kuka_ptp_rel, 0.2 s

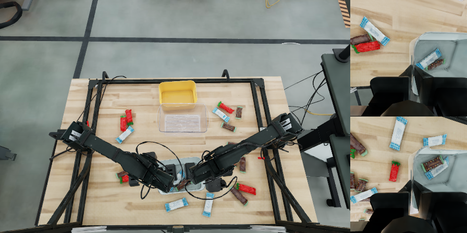R joints 25 108 94 -66 3 -71, -157 -103 135, -2 17 -98, -9 98 17, 3. L joints -27 115 103 -70 -5 -122, -177 88 137, 2 -17 -99, 10 -98 17, 3. Camera -295 7 1033, 40 1 -91, -1 -100 -1

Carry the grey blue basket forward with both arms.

R: PTP_REL {A1 0.46, A2 0.20, A3 -1.13, A4 1.32, A5 0.08, A6 0.45}
R: GRIP(0.0)
L: PTP_REL {A1 -0.26, A2 0.56, A3 -0.65, A4 1.19, A5 -0.03, A6 -0.26}
L: GRIP(0.0)
